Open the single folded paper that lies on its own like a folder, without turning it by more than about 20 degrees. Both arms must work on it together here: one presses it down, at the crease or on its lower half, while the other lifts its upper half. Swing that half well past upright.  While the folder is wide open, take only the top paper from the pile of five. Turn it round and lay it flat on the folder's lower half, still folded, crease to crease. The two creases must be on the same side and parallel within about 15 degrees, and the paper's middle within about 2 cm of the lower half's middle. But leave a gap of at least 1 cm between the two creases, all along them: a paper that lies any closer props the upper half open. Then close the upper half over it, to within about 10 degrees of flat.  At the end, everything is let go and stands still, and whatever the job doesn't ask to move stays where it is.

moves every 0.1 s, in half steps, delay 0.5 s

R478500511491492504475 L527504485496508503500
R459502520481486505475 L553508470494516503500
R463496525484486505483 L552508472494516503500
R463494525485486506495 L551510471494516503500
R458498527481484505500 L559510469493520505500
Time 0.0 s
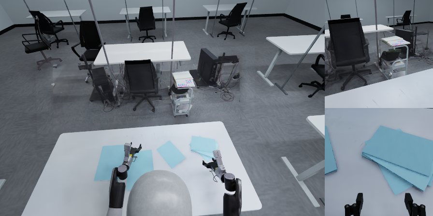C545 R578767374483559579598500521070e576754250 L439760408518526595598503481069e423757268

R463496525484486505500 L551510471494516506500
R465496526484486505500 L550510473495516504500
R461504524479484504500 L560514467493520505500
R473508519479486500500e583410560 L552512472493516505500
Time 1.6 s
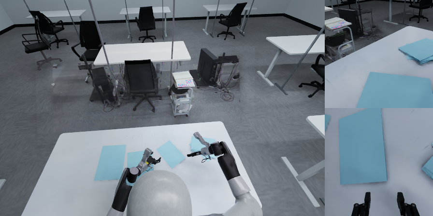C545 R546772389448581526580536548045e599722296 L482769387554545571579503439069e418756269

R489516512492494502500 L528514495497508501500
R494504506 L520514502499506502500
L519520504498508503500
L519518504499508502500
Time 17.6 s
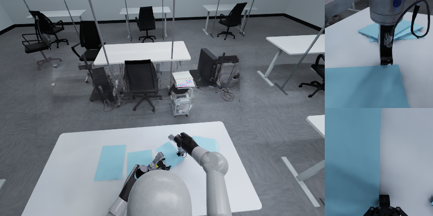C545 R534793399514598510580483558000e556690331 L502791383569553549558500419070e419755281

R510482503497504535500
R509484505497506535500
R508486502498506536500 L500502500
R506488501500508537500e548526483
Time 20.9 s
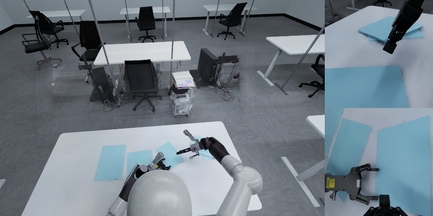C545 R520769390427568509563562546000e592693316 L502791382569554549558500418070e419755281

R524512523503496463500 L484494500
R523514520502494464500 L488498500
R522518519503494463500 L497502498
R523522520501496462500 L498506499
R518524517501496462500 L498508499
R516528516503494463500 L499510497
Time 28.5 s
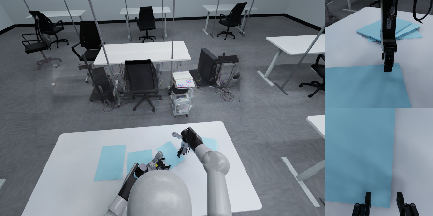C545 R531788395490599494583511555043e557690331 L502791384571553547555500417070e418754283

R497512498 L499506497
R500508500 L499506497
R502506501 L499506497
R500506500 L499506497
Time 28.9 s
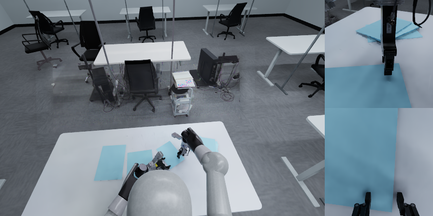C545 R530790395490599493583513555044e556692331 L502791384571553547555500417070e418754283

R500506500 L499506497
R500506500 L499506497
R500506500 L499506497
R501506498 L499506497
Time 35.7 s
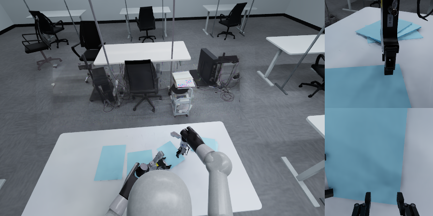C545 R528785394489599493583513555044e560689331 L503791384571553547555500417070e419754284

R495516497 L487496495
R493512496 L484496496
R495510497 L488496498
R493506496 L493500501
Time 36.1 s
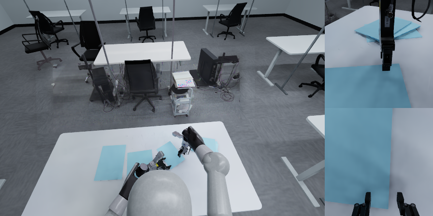C545 R532788396489599493583513554044e557691331 L503791383570554546555500416070e419754284

R491504495 L497504501
R492502493 L498506503
R492502493 L498508503
R497502496 L497508501
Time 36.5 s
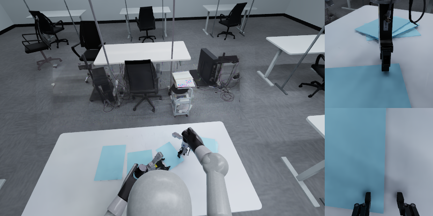C545 R532790396489599493583512554044e557693331 L501791382570554546555500416070e417754282

L496508500
L496506500
L496506500
L496506500
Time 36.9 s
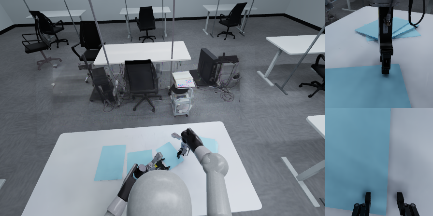C545 R530791395489599493583513555044e557693331 L501791382571553546555500416070e417754282

L496506500
L496506500
L496506500
L496506500
L496506500
L496506500
L496506500
L496506500
R498500499 L496500500
R499500497 L495492502
L495488502
L496484503
L488486498
R499500502 L477486492
L482490495
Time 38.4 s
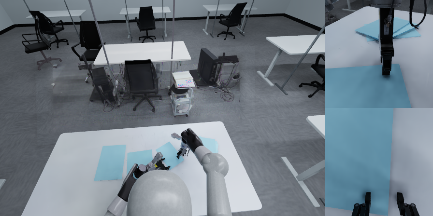C545 R530791395489599493583513555044e557693331 L501791382571554546555500416070e417754282

L493496501
L499500502
L501500503
L503496506
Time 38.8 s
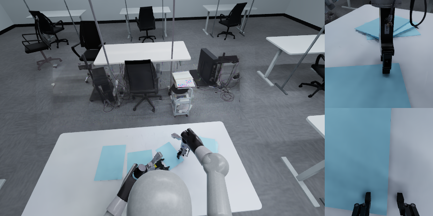C545 R530791395489599493583513555044e557693331 L499790381570555546555500416070e416754282

L509494509
L512494511
L511492509
L511492509
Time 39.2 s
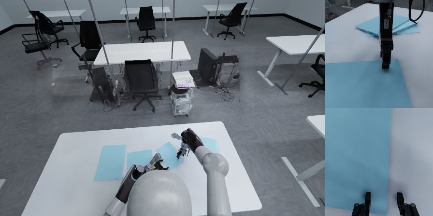C545 R530791395489599493583513554044e557693331 L497792380570555546555500416070e415754280

L513494510
L510494510
L509494509
L508492507
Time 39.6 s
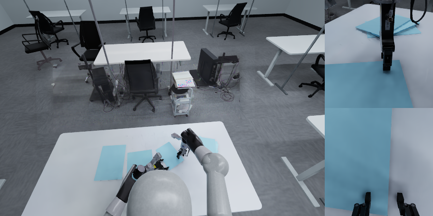C545 R530791395489599493583513555044e557693331 L499792381570555546555499417070e416754281

L504492505
L503494504
L503494504
L503494504
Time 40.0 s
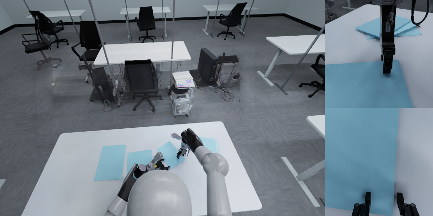C545 R530791395489599493583513555044e557693331 L500792382570554546555499417070e417754282

L503492504
L501494503
L501494503
L501494503
L501496503
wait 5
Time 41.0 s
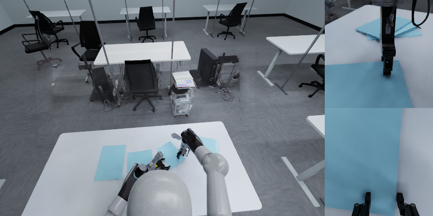C545 R530791395489599493583513555044e557693331 L501792383570554546555500416070e418754283

R498500499 L502500501
L503500502
L503500502
hold
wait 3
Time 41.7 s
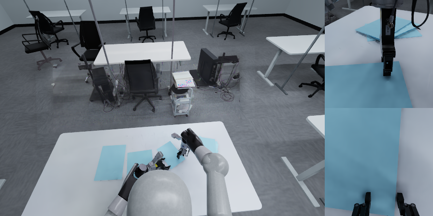C545 R530791395489599493583513555044e557693331 L501791383570554546555500416070e418754283

hold
R501498498
R498496499
R498492499
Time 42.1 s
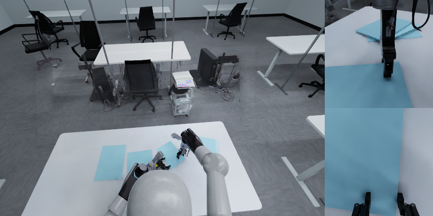C545 R530791395489599493583513555044e557693331 L502791384570554546555500417070e418754283

R500490500 L502502501
R500488500
R498486499
R498486499
R498486499
R500492500
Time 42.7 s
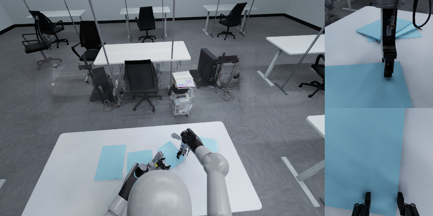C545 R530791395490599493583512555044e558693331 L502791384570554546555500417070e418754284

R499496502
hold
hold
hold
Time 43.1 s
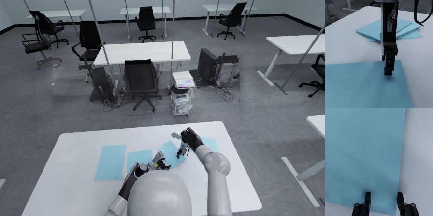C545 R530788394489599493583513555044e558691331 L502791384570554546555500417070e418754284

hold
R507506504
R512512507
R510512506
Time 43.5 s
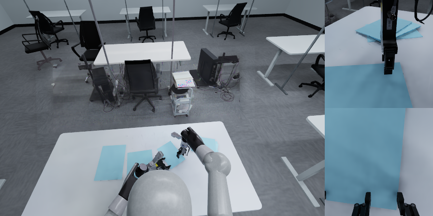C545 R529787394489599493583513554044e559691331 L502791384570554546555500416070e418754284

R505512503
R502514501
R500514500
R498510499
R497508498
R495506497
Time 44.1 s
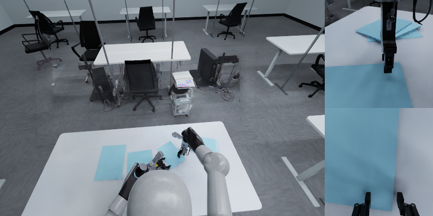C545 R531789395489599493583513554044e558692331 L502791384570554546555500416070e418754284

R491504495
R491502495
R496500495
hold
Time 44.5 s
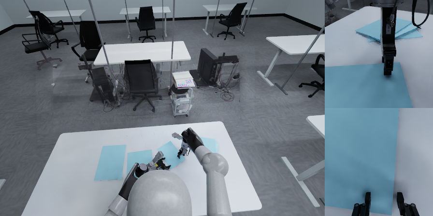C545 R531791395489599493583513554044e557693331 L502791384570554546555500416070e418754284

hold
hold
hold
R500500500
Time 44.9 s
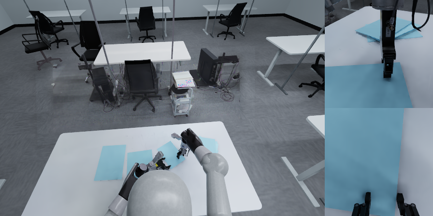C545 R530792395489599493583513555044e557694331 L502791384570554546555500416070e418754284

R498502499
hold
hold
hold
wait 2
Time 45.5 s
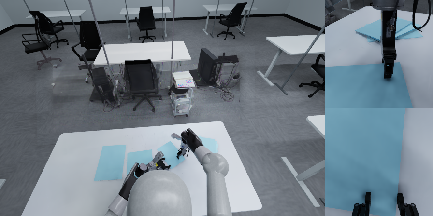C545 R530792395489599493583513555044e557693331 L502791384570554546555500416070e418754284

hold
R499498497
R499494497
R498488499
R499484502
R499490502
R499494502
hold
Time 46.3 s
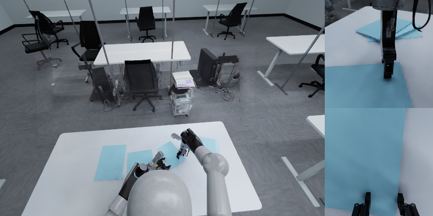C545 R530792394489599493583513555044e557693331 L502791384570554546555500416070e418754284

hold
hold
hold
hold
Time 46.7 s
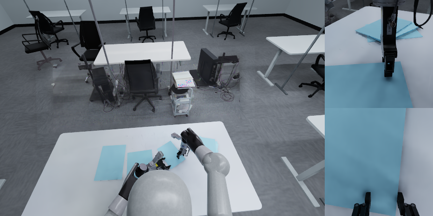C545 R530790394489599493583513555044e558692331 L502791384570554546555500416070e418754284

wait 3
R505502503 L500494500
R509504508 L500490500
R511506509 L500486500
R506510506 L500484500
R503510502 L494486499
R500508500 L487490495
R498504499 L490492497
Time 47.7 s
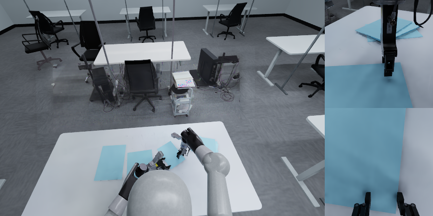C545 R530789394489599493583513555044e558692331 L502791384570554546555500417070e418754284

R496504500 L496496500
R494502499 L499500502
R495502497
R495502497 L501500503
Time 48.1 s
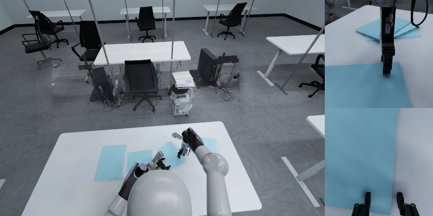C545 R531791395489599493583513554044e557693331 L501790383570555546555499417070e418754283

R497500498 L503500504
L501502503
L502506501
L500506500
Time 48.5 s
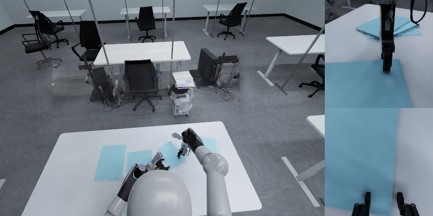C545 R531791395489599493583513554044e557694331 L500792382570555546555500416070e417754282

L498506499
L498504499
L498504499
L498504499
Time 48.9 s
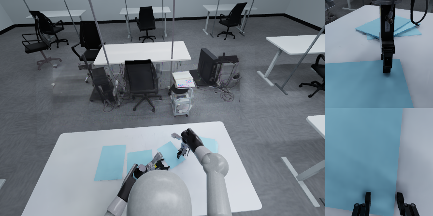C545 R530791395489599493583513555044e557693331 L500792382571554546555500416070e417754282

L498504499
L498506499
L498506499
L498504499
L498504499
L498504499
L498506499
L498506499
R498500499 L500504500
R495502497 L502502501
R495502497 L503502502
R496500495 L505502503
L505502503
L505502503
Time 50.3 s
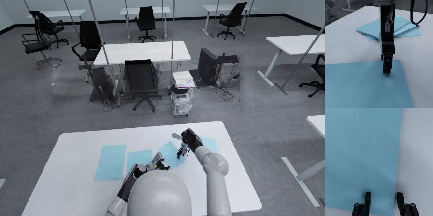C545 R530791395489599493583513555044e557693331 L500792383571553546555500416070e417754282

L504504500
R497500498 L504504500
R497502498 L503502499
R495502497 L503502499
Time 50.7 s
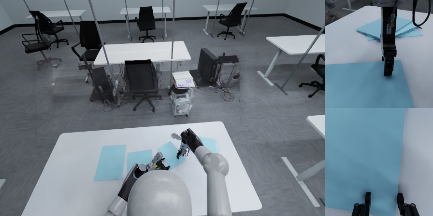C545 R530791394489599493583513555044e557693331 L501792383570554546555500417070e418754283

R495502497 L501504498
R497502498 L501504498
R497502498 L501502498
R497500498 L501502498
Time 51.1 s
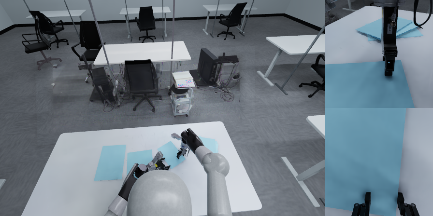C545 R530791395490599494583512554045e558693331 L501792384571554546555500417070e418754283

L501504498
L501504498
L501502498
L501502498
L501504498
L501504498
L501502498
L503502499
R497500498 L503504499
R497498498 L503504499
R497494498 L503502499
R497490498 L504502500
R497488498 L504502500
R496486500 L504502500
R496486500 L505504498
R497486498 L505502498
R495486497 L505502498
R495492497 L504502497
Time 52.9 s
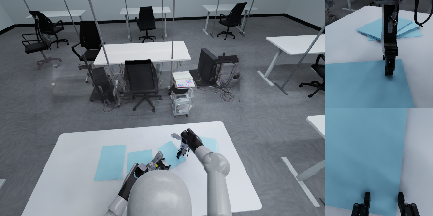C545 R530790394490599494583512555046e558692331 L501792384571554546555500417070e418754283

R497498498 L504502497
R497500498 L504502497
R497500498 L504502497
R497500498 L504502497
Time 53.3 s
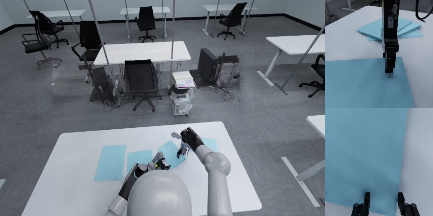C545 R530787395490599494583512555046e559690331 L502792384570554546555500417070e418754284

R497500498 L504502497
R497500498 L504502497
R497500498 L504502497
R497500498 L504502497
R497500498 L504502497
R497500498 L504502497
R497500498 L504502497
R497500498 L504502497
R495490497501502503500 L504502497
R493480496503502502500 L504502497
R491472495508502502500 L505502498
R490470494511502501500 L504502497
R488468493512500502500e534454489 L504502497
R486468492512500502500e526448490 L504502497
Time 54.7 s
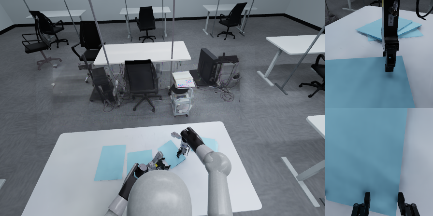C545 R530787394490599494583511555046e560689330 L502792384570554546555500417070e418754284

R487468490513500501500 L504502497
R485470489515500502500 L504502497
R488482493508500502500 L504502497
R493492496e502486497 L504502497
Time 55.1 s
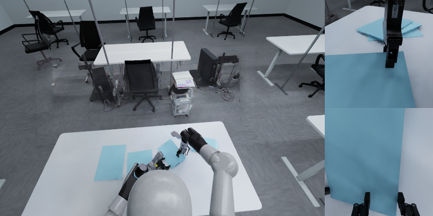C545 R529782394491600501584507554046e566685329 L502792384570554546555500417070e418754284

R497500498e496492500 L504502497
R497500498 L504502497
R497502498 L504502497
R497502498 L504502497
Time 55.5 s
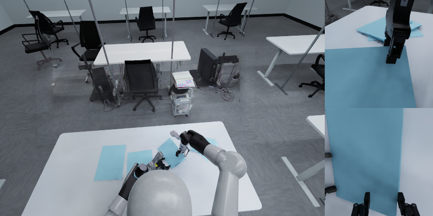C545 R527776393491599510584502554046e571678327 L502792384570554546555500417070e418754284

R497502498 L504502497
R497502498 L504502497
R497502498 L504502497
R497502498 L504502497
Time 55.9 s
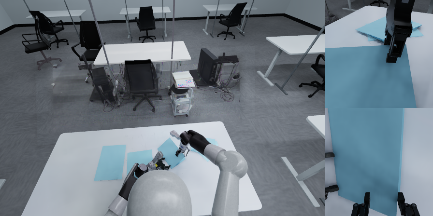C545 R527775393491599510584502554046e572676326 L502792384570554546555500417070e418754284

R497502498 L504502497
R497502498 L504502497
R497502498 L504502497
R491492495508500502500 L504502497
R486480492515500502500 L504502497
R480472487518500501500 L504502497
R478470486518498501500 L504502497
R475470484518498501500 L504502497
R473470483518498501500 L504502497
R471472479515498497500 L504502497
R471474479515498497500 L504502497
R480486487508498498500 L504502497
